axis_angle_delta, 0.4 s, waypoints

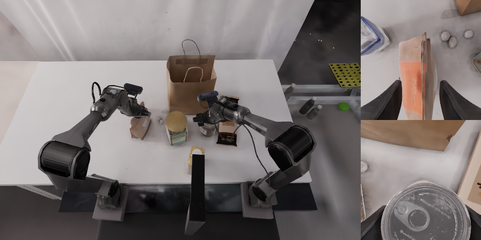R 290 -108 100, 32 7 -94, 21 -98 0, 72. L 298 199 149, 32 -12 -94, -34 -94 0, 37. Camera -183 14 900, 51 0 -86, 0 -100 0

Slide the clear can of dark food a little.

right position: 0.1 -0.1 -0.2; rotation: 0.71 -0.62 0.33 0.7; gripper: 9.7
left position: 0.0 0.0 0.0; rotation: 0.33 -0.19 0.92 0.5; gripper: 3.8
